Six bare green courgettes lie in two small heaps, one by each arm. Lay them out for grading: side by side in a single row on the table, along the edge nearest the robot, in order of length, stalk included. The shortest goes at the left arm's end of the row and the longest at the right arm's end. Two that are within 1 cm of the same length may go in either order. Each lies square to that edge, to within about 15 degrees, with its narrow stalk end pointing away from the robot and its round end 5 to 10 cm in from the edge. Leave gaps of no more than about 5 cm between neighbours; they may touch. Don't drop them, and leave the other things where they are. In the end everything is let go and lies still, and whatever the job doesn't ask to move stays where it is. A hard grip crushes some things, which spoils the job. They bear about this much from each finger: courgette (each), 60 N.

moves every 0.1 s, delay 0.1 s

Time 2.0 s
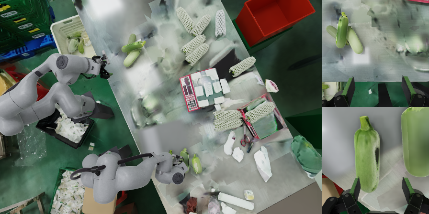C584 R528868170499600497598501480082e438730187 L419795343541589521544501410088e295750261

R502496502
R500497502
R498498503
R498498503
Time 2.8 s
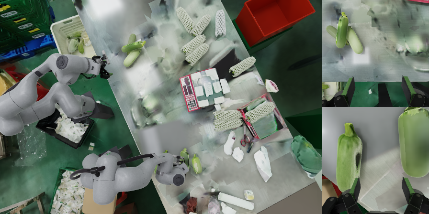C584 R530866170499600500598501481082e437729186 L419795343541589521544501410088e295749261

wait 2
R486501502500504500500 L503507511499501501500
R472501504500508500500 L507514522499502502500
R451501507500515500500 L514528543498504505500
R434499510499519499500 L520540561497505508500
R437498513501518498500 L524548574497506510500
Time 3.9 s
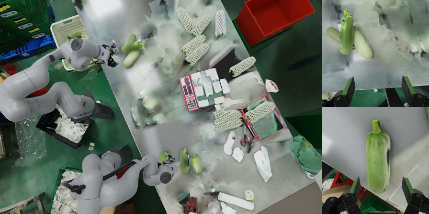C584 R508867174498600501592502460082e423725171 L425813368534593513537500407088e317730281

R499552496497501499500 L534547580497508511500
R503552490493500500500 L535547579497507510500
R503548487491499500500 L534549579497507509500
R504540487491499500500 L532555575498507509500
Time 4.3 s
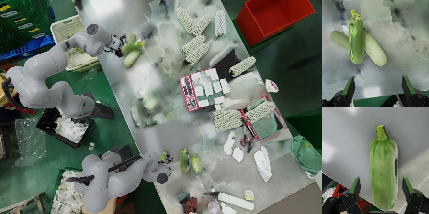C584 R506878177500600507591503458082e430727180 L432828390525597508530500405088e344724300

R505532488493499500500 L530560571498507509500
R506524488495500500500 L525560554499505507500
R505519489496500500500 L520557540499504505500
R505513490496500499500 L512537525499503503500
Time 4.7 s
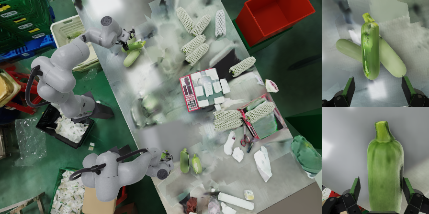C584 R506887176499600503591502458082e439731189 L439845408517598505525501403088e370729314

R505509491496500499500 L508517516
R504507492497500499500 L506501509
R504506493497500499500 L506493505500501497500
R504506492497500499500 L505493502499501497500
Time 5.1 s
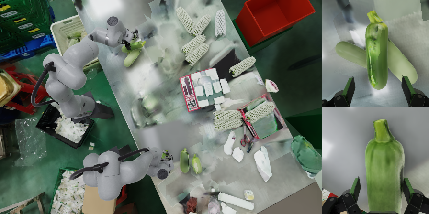C584 R506888175499600503591502458082e441732190 L440854412513599505524502403088e379734319

R504506492497500499500 L504494501499501497500
R503506493497500500500 L503495500
R502505495 L502497498
R502503497498500500460 L501498497
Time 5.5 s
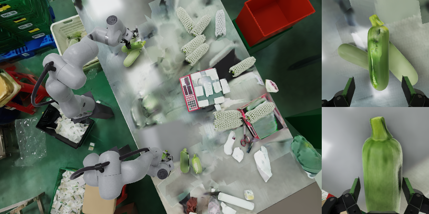C584 R507889174499600501591501458082e442732191 L441853414515599505523501403088e379734319

R501501499499500500460 L500498497
R500500501500500500460 L500499498
R500499502500500500460
R500499502500500500460
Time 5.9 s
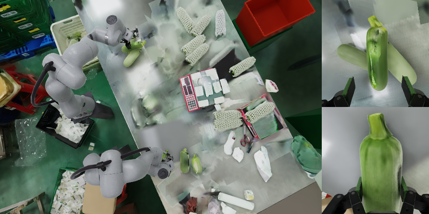C584 R507890173499600500591501458067e443733192 L442852413516599504523501403088e378734319

R500498502500500500460
R500499502
R500499502
R500499502
R500499502
R500486502
R500473502
R499447502
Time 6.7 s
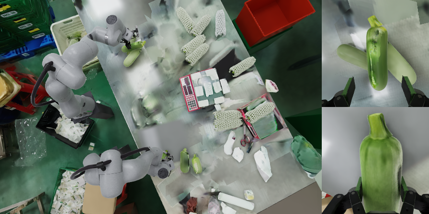C584 R507890173499600498591500459067e442732191 L442852413516599504523500403088e378734319

R498425504503502499490
R491413520507506499490e407471388
R483409536510510498490e400479382
R475422557510516497490e412488402
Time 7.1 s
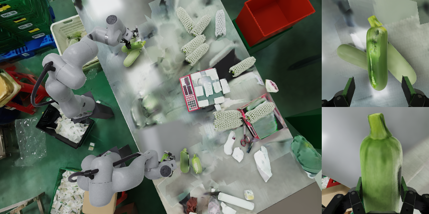C584 R509875173497600491591499458067e430727182 L442852413516599504523500403088e378734319

R472438571509520496490
R469462578506522496490
R468482577502522498490
R469494574500523499490
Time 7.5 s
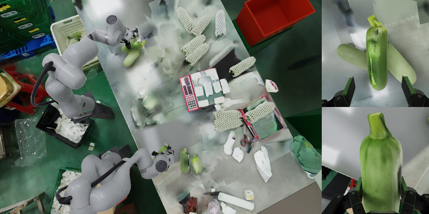C584 R502858195499600500581501441067e412724162 L441852413516599504523500403088e378734319

R471498575500523500490
R473499577501524500490
R477501578501525500490
R479507577500525500490
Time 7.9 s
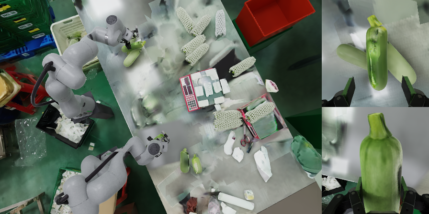C584 R492857219500600500565500424067e412724167 L441852413516599504523500403088e378734319

R483512576500524500490
R490522561499520500490
R496530547499515500490
R503524526499510500490
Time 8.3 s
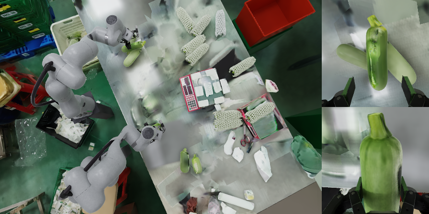C584 R484862241500600501547501412067e416724178 L441852413516599504523500403088e378734319

R507514511499506500490
R509503504500504500490
R508494503501504500490
R506491503502503500490
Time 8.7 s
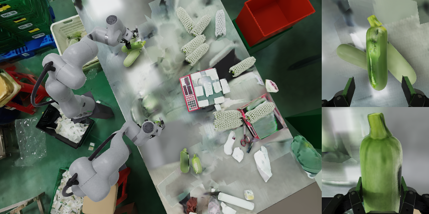C584 R484869245500600498543498410067e420725187 L441852413516599504523500403088e378734319

R505491502502503500490
R503493500
R501494499
R499495498
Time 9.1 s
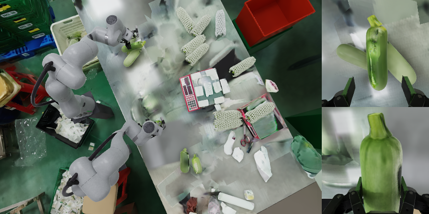C584 R485867246500600499541499409067e420725187 L441852413516599504523500403088e378734319

R498496498
R497497499
R497498500
R497500500
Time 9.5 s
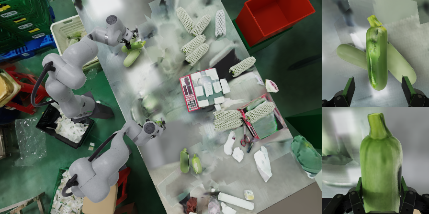C584 R486866246500600500540500408067e420725187 L441852413516599504523500403088e378734319

R498501499
R498502499
R499502499
R499502499
R499502499
hold
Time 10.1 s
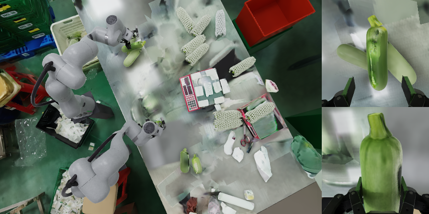C584 R485866246499600500541500409067e420725186 L441852413516599504523500403088e378734319

hold
hold
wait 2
R502515501501498499490 L503514502500499501500
R502529501501497499490 L507529505499499502500
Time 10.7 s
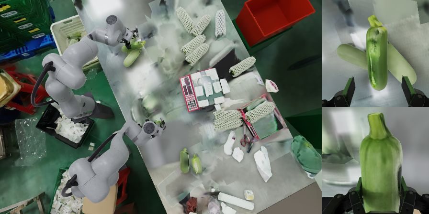C584 R485866246499600500540500409067e420725187 L441852413516599504523500403088e379734319

R502544501500496500490 L510541506
R503554500498496500490 L511551509
R505554500497496500490 L510548511
R507550500497496499490 L509541511
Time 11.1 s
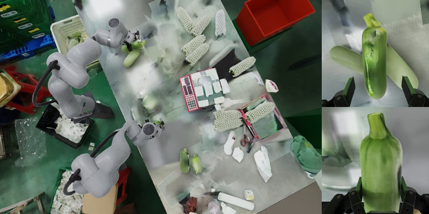C584 R484875246499600503540503409067e423726193 L443862412515599503524500403088e382737321

R507540500497497499490 L508531511
R509531501498497499490 L507524510
R509521501499497500490 L506519508
R509516501499497500490 L504516507
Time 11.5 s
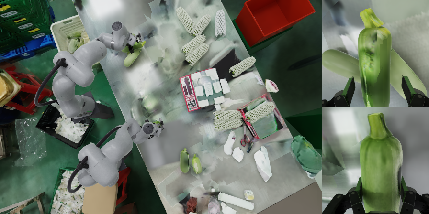C584 R483886245500600501540501409067e428730203 L444871412514599503524500403088e387741325

R508511501499497500490 L504512506
R508508501499497499490 L504508506
R507507501499496499490 L504506506
R507506501500496500490 L504505507
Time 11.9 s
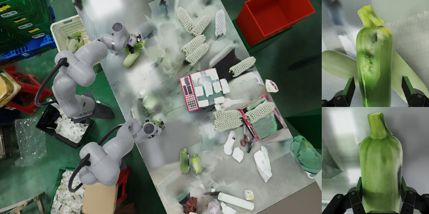C584 R483888245499600501540501409067e429731205 L444873412514599503524500403088e388743326

R506506501499497500490 L504505507
R506506501499497500490 L504505507
R506506500 L504505506
R505505500 L503504504
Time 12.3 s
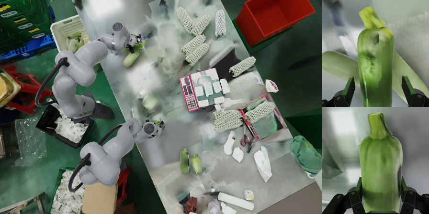C584 R484888246499600501542501409067e429732205 L444874413514599504524500403088e389743326

R504504500499499500514 L502503502500500500460
R502502499500500500513 L501501501500500500460
R501500499500500500513 L500499500500500500460
R500498499500500500510 L499498499500500500460
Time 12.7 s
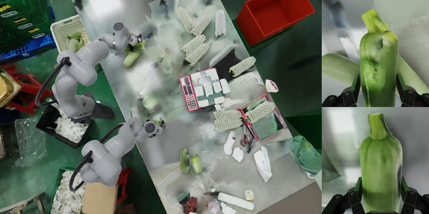C584 R485890246500600500543500410075e431733207 L445875414514599504524500403064e390744327

R498499497 L499498499500500500460
R496500496 L499498499500500500460
R496500496 L499498499500500500460
R496500496 L499498499
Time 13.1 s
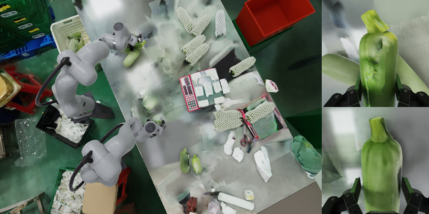C584 R486890246500600500543500410080e431733207 L445875414514599504524500403059e390745327

R496500496 L499498499
R496500497 L499498499
R496499498 L499498499
R497486499 L499484499
R498472500 L499471499
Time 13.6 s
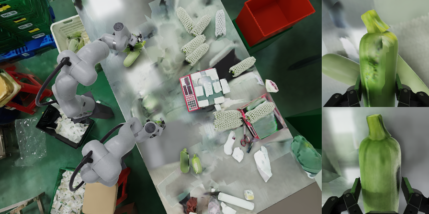C584 R486890245499600500543500410080e430732206 L445875414514599504524500403059e390744327

R499446500 L499444498
R500424500 L498419498
R512417490502495499500 L501408482
R525418479503490499500 L504407465500497501490
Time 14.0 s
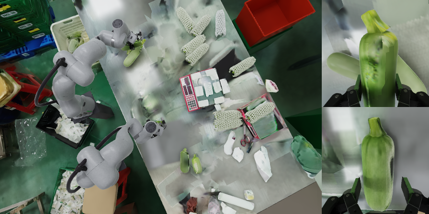C584 R487878245499600498546499411080e426728197 L446864415515599503522500403059e385740324

R543440463503483499500 L508429439500496502490
R558462453501478499500 L510453420500496503490
R569483446499475498500 L510477408500496503490
R576495445497473498500 L510491405500496503490
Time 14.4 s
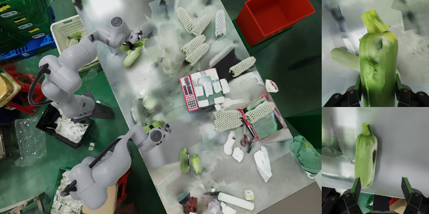C584 R497859234498600503560504420080e420724180 L450843400513599503524500403059e374731314

R578501447496472498500 L510495406500496503490
R580504449496472498500 L511494409501496502490
R582506451496473499500 L512492412502496502490
R583507451496473499500 L513491413502496501490
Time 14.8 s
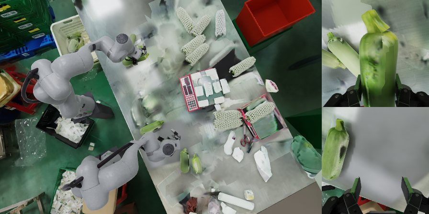C584 R516857217499600504581503441080e425725182 L455844372508600501527498404059e366726306

R583507450496473499504 L513490414502496501490
R584507450496472499500 L513491414502496501490
R583507449496472500505 L513491415502496501490
R583507451496472500500 L512491415502496501490
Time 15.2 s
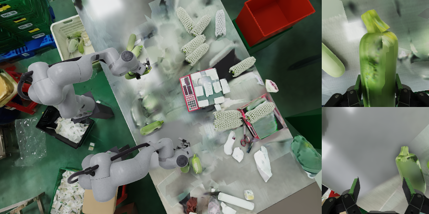C584 R537857200500600503594501466084e436730189 L460844345506600500529498404059e361724300

R583509453497472500500e565539511 L512491415502497501490
R583512454498472500500e568544503 L511491416502497502490
R583518455499472501500 L512490417502496502490
R583522454499473501500 L512490417502496502490
